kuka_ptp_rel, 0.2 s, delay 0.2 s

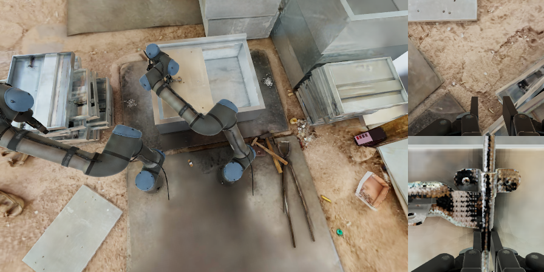R joints -47 -128 -44 -103 79 -52, 661 73 293, 8 -20 -98, 99 8 6, 11. L joints -24 -97 -54 -123 102 -78, 263 684 512, -22 1 -98, 58 80 -12, 26. Camera -109 -14 1374, 30 -9 -95, -11 -99 5

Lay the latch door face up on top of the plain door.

R: GRIP(0.0)
L: PTP_REL {A1 -3.64, A2 -0.65, A3 2.00, A4 -0.11, A5 -2.23, A6 -2.35}
L: GRIP(26.6)
